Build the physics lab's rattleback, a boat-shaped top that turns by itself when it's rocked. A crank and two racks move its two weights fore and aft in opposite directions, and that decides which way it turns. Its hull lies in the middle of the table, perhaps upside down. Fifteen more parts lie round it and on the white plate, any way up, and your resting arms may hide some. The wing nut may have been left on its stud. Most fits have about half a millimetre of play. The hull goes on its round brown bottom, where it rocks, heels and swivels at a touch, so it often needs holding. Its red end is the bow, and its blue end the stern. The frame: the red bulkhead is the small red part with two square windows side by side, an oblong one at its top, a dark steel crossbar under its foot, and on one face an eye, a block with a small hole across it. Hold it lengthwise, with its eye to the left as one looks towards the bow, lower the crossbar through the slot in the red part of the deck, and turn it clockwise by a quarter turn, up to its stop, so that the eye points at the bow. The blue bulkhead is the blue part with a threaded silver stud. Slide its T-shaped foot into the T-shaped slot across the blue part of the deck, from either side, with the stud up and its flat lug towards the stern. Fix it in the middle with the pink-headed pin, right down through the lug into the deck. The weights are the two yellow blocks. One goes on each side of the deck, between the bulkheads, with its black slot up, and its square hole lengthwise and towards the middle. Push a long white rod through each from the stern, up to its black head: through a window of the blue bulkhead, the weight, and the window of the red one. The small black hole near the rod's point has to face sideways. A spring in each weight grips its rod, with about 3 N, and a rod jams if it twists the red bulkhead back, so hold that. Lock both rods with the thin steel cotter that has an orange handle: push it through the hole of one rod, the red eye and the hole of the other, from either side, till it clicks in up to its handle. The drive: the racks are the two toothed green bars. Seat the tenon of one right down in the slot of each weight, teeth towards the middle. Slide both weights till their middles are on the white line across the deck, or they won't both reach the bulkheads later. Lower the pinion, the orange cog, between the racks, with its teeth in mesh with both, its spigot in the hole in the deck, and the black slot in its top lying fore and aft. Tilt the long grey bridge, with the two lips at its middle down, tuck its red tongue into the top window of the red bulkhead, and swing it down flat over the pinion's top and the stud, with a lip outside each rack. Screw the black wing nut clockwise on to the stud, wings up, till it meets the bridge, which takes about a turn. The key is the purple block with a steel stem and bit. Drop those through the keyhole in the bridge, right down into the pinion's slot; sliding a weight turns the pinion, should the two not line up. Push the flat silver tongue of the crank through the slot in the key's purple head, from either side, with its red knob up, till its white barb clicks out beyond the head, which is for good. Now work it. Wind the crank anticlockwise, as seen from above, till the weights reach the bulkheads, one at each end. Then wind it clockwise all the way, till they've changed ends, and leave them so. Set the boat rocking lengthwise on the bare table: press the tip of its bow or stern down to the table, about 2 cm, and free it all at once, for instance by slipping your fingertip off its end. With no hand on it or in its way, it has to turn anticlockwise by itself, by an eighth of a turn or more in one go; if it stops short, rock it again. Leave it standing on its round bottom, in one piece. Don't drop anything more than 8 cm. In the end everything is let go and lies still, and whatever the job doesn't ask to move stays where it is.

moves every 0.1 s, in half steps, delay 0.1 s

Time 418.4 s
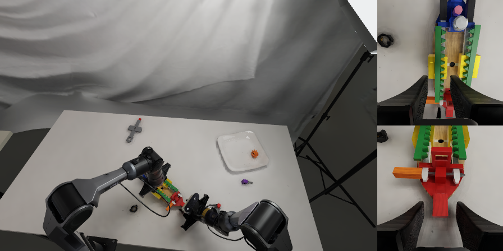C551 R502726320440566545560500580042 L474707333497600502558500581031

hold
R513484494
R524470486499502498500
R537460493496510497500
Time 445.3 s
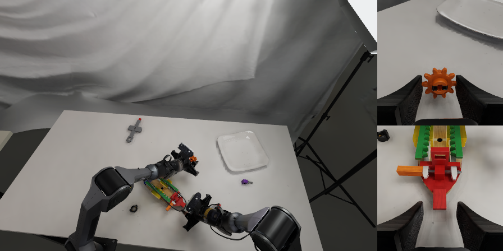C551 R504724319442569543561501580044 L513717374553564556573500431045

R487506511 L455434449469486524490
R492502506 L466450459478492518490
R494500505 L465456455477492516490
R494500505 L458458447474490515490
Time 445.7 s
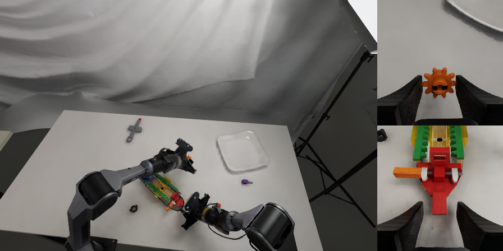C551 R503725320442569544561501579044 L506709368540578548577499437045

R494502505 L465464455479492512490
R495500504 L457470452476492514490
R496500502 L448478448473490518490
L439492439469490522490
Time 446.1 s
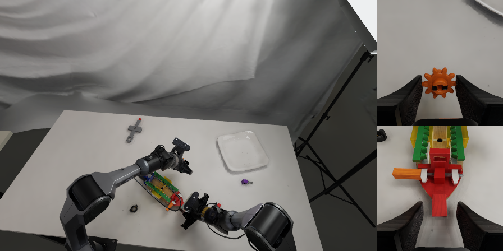C551 R503725320442569544560500580044 L499705360530588538580499440045

L436502438467490523490
L436506438465490524490
L434508439464490522490
L440504441466492521490
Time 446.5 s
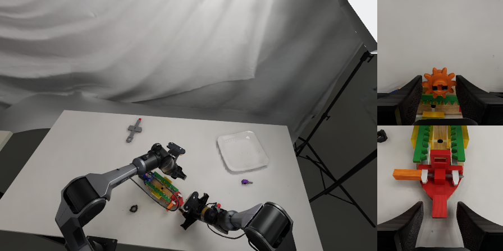C551 R502725320442569544560500580044 L489706351515596522583500444045

L447500446470492517490
L457498452474494515490
L473494468484496508490
L482504478489498505490
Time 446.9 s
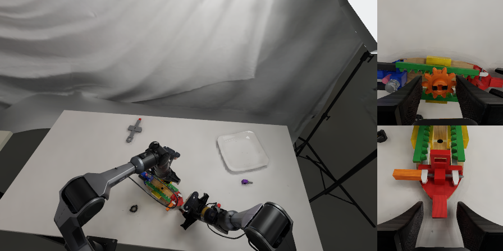C551 R502725320442569544560500580044 L481708343504600507585500448045

L488510484493498504490
L488516486495498503490
L488520484493498504490
L488522486493500504490
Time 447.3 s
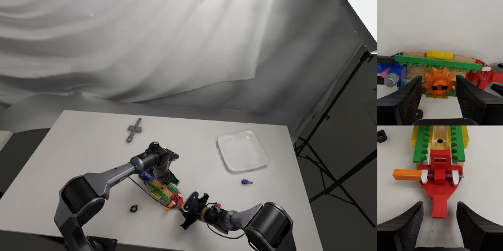C551 R502725320442569544560500580044 L480709341502600504586501448045

L489522487495500503490
L489524487494498501490
L489524487494498501490
L493520490
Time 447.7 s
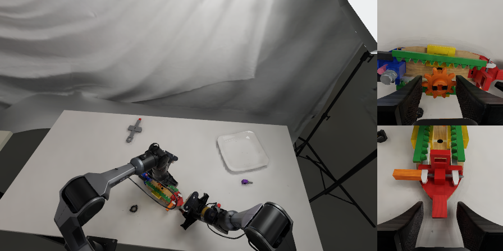C551 R502725320442569544560500580044 L478711340500600502586501449045

L496514493
L497510495
L498508496
L497508495
L497508495
L498508496
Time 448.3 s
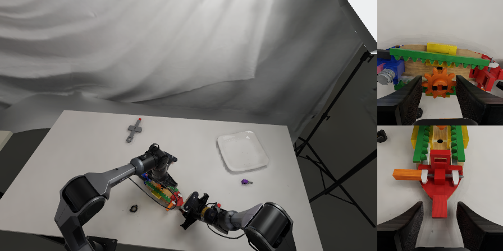C551 R502725320442569544560500580044 L478712339500600501586500449045

L499504498
hold
hold
R501500502500500500462
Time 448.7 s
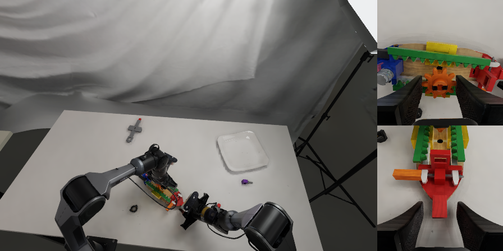C551 R502725320442569544560500580044 L478713339500600500586500449045

R500500500500500500462
R500500500500500500476
R500500500500500500490
R501500502500500500489
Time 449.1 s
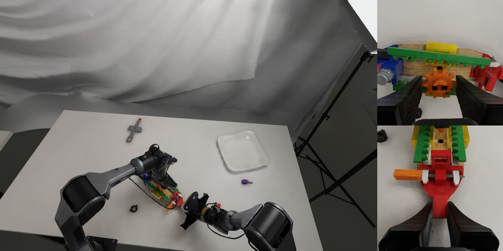C551 R502725320442569544560500580018 L478713339500600500586500449045

R500500500500500500489
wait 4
L500504500
L500506500
L500508500498502501490
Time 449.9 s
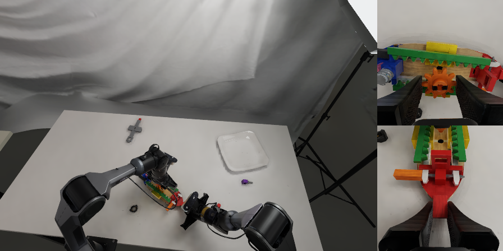C551 R502725320442569544560500580018 L478713339500600500586500449045

L500510500
L500512500
L502510499
L502512499498502501490
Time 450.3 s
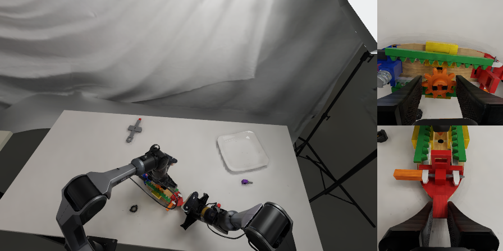C551 R502725320442569544560500580018 L478714339500600499586500449045

L502510499
L502510499
L502506499
L500506500
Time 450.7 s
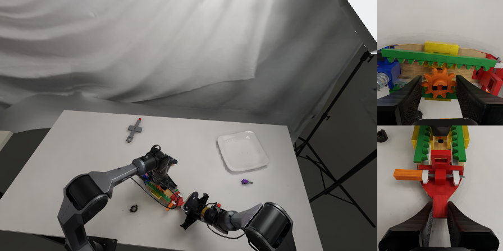C551 R502725320442569544560500580018 L478716338499600498585500448045

L500506500
L502506499
L502506499
L500506500
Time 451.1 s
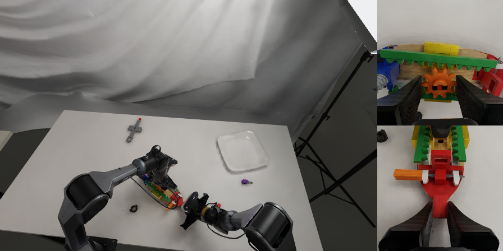C551 R502725320442569544560500580018 L478717338499600498585500448045

L500506500
L499508498
L499508498
L501512497
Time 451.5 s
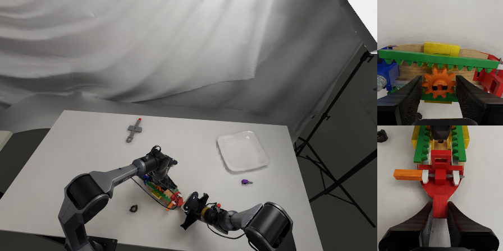C551 R502725320442569544560500580018 L478717338500600499585500448045

L499516498
L499516498
L498512496
L496508497
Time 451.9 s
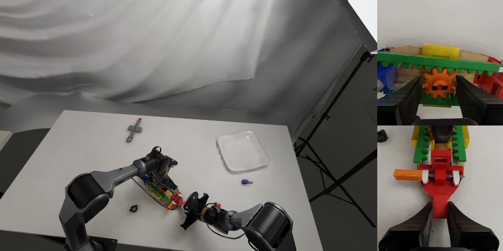C551 R502725320442569544560500580018 L478719339500600499586499448045

L496506497
L496506497
L496506497
L496506497
L496506497
L498506496
L498504496499508503490
L497502495499516503490
L496502495499522503490
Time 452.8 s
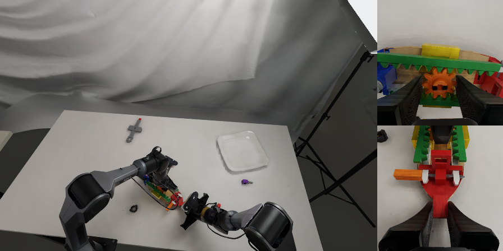C551 R502725320442569544560500580018 L478719339500600499585499447045

L496502495499524503490
L496502495498518501490
L496502495498510501490
L496502495
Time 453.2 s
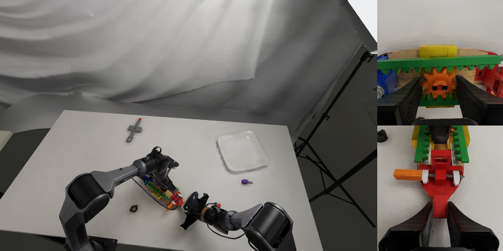C551 R502725320442569544560500580018 L478719339500600499579499439045

L497502495
L497502495
L496502495
L496502497
L496502497
L496502495
L496502495
L497502495499502503516
L497502495499502503516
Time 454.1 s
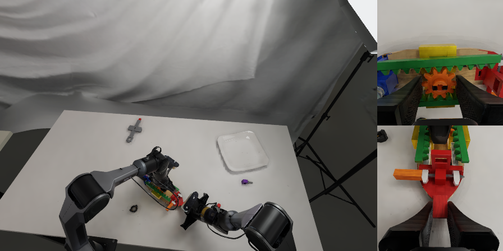C551 R502725320442569544560500580018 L478719338500600499579499438047

L498500496499502503511
L504494503
L504494505
L504494505
L505478506
L505460506
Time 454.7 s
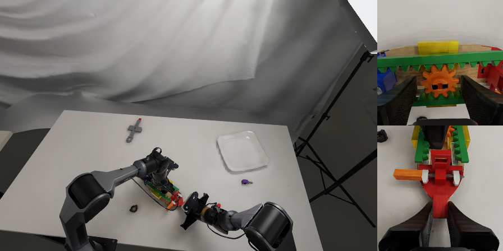C551 R502725320442569544560500580018 L477720338499600498578499438059

L501446515503498496500
L497436526503496496500
L492442551506492495500
L483454571505486493500
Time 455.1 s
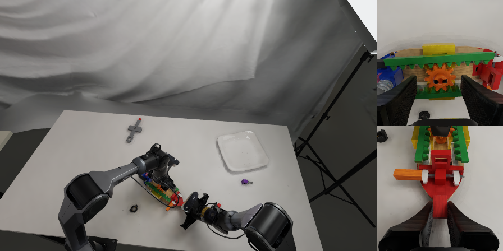C551 R502725320442569544560500580018 L478714340500600498578499438059

L483468562505488493500
L476484565505488496500
L473494571505488496500
L474496573505488496500
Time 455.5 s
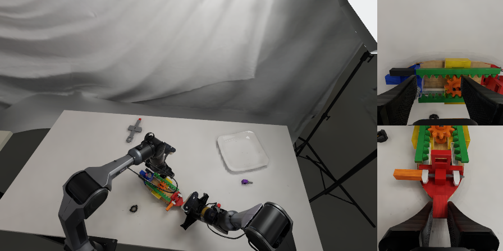C551 R502725320442569544560500580018 L475709351503600502582499443059

L467498578506486495500
L464498580506486495500
L464500576506486495500
R501500502 L459500576506486495500
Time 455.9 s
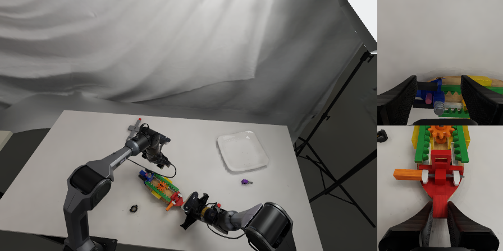C551 R502725320442569544560500580018 L470709364505600506586499449059

R503500501500496500490 L455500576506486495500
L456498573506486495500
R503500501500490500490 L450498571506486495500
R502500499500486500490 L447500568508486494500
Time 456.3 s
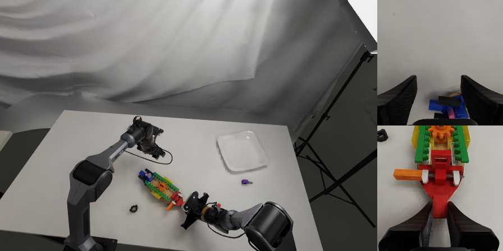C551 R503725320441569543559500581018 L463710376506599510589499455059

R501500497500484500490 L449500563506486495500
R499500494500482500490 L446500562507486496500
R496500493500480500490 L442500564509486496500
R496500491500478500490 L442500560509488496500
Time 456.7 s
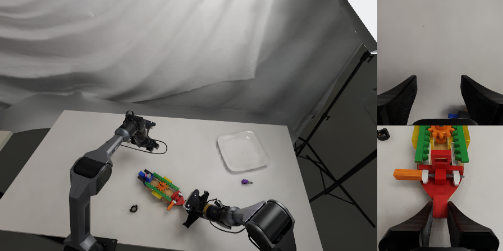C551 R503725321439569539555501584018 L454711386506599513592499462059

R495500489500480500490 L436500560509488496500
R493500486502482499490 L434500561509486496500
R492500484502482499490 L437500558509488496500
R491502482502484499490 L435500554509488496500
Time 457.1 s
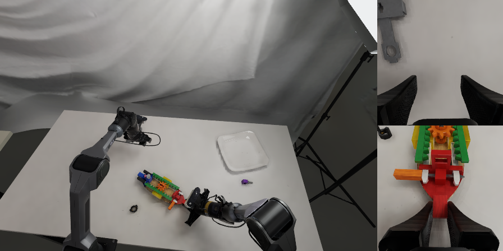C551 R504725323437569536551502586018 L443712395506598517595500468059

R491502482502486499490 L437502549509488496500
R489500481504486498490 L442500544509488496500
R489502481504486498490 L455500535507490496500
R489502483504488498490 L466502530508494498500
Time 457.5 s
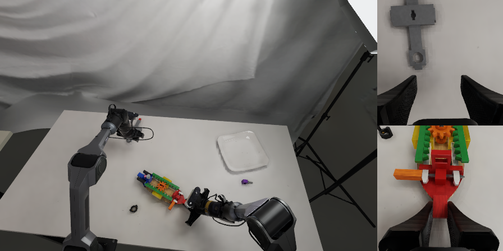C551 R504725323437569535550502586018 L433714401505598520596500474059

R492500484502488499490 L473506527508494498500
R494500487502492499490 L478508524507496496500
R496500491 L481506525507496496500
R498500496 L482504522507496496500
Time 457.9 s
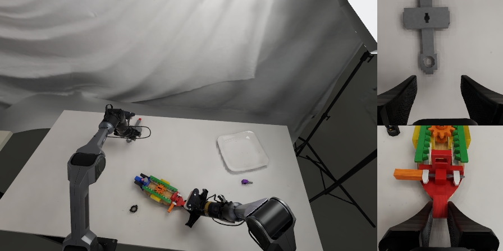C551 R503725321435569533546501589018 L429716404505598521597500476059

L484502521507496496500
L486500520508496498500
L486500520506496499500
L487500520505496497500
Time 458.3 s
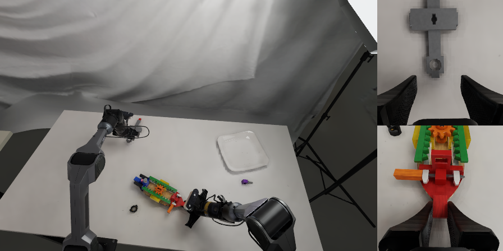C551 R503725321435569532545500589018 L427718406505597522597500477059

L490496516505496497500
L492494511505496497500
L495492509
L497492508
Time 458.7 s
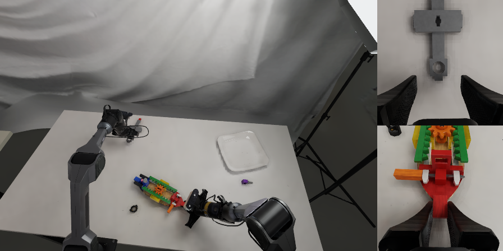C551 R503726320435569532545501589018 L426719407505597523597501478059

L497492508
L497492508
L498494505
L498494505
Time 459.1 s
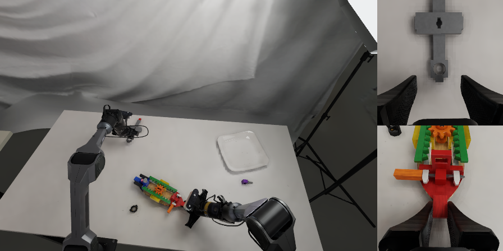C551 R503726320435569532545501589018 L426719407505597524598500478059

L499496503
L500496500
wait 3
L499514503
L498526505500502500500
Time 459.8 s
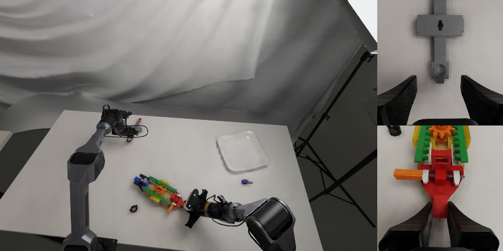C551 R503726320435569532545501589018 L425718408505597525598500479059

L499532507
L501538506
L504542503
L504540503497502499500
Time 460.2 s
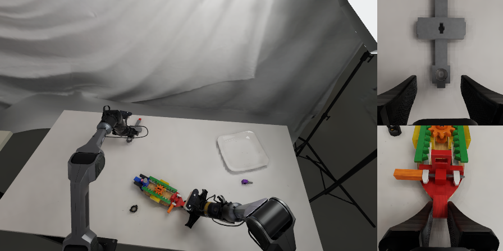C551 R503726320435569532545501589018 L425720409506596526598500479059

L503530501
L504528500
L504530500
L504534500
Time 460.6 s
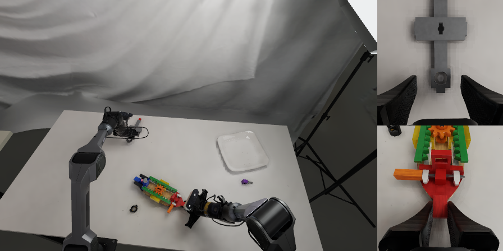C551 R503726320435569532545501589018 L426723410506596527598500478059

L504534500
L504528500
L502520499
L502516499
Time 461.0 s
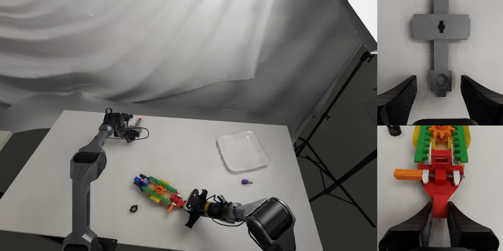C551 R503726320435569532545501589018 L426725410506596526598500478059

L502514499
L502514499
L502514499
L502512499
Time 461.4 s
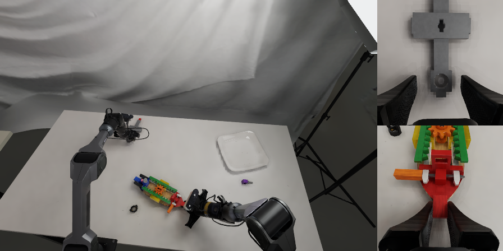C551 R503726320435569532545501589018 L426726410506596526598499478059

L503506501
hold
hold
hold
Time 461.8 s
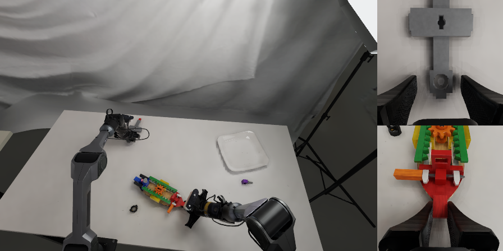C551 R503726320435569532545501589018 L426728410506597525598499478059

L501498502500502500460
L500498500500502500460
L502500499500502500472
L501500497500500500490
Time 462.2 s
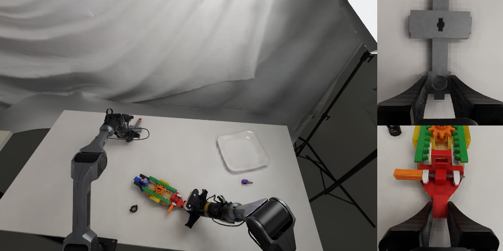C551 R503726320435569532545501589018 L426727410506596526597500478030

L501500497500500500490
L501502497500500500490
hold
hold
hold
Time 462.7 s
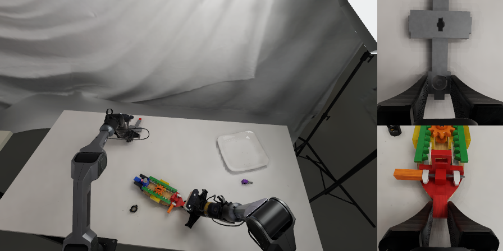C551 R503726320435569532545501589018 L426727411506596526597500478030

hold
L500478496
L499458494496500502490
L512444483495512503490
